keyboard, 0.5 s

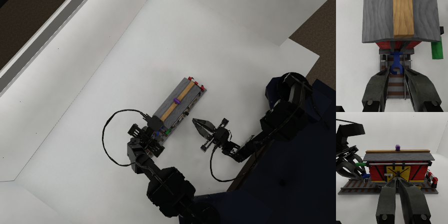R 104 1168 214, -77 10 63, 64 0 77, 0. L -57 1221 174, 32 87 39, 77 0 -64, 27. Camera 1280, 0 98 21, 100 0 0

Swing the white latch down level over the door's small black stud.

L> a21 s25 x27
